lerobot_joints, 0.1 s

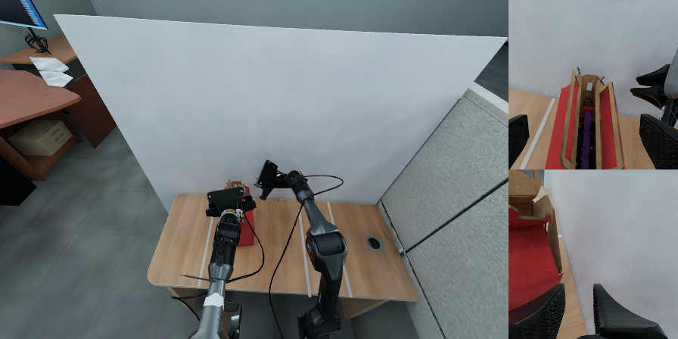R joints 14 114 -100 43 48 -85, 481 88 213, 43 65 -63, 90 -28 32, 25. L joints -4 56 -55 12 36 -24, 313 174 305, 85 9 -51, 20 -97 16, 98. Camera -120 79 924, 69 3 -72, 8 -100 3
{"right_j1.pos": 13.9, "right_j2.pos": 113.8, "right_j3.pos": -100.1, "right_j4.pos": 43.0, "right_j5.pos": 47.7, "right_j6.pos": -85.5, "right_grip.pos": 25, "left_j1.pos": -4.0, "left_j2.pos": 56.3, "left_j3.pos": -55.4, "left_j4.pos": 11.5, "left_j5.pos": 36.1, "left_j6.pos": -24.0, "left_grip.pos": 98}

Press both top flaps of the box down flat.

{"right_j1.pos": 13.9, "right_j2.pos": 113.8, "right_j3.pos": -100.1, "right_j4.pos": 43.0, "right_j5.pos": 47.7, "right_j6.pos": -85.5, "right_grip.pos": 27, "left_j1.pos": -11.1, "left_j2.pos": 58.7, "left_j3.pos": -60.8, "left_j4.pos": 19.3, "left_j5.pos": 49.5, "left_j6.pos": -29.8, "left_grip.pos": 99}
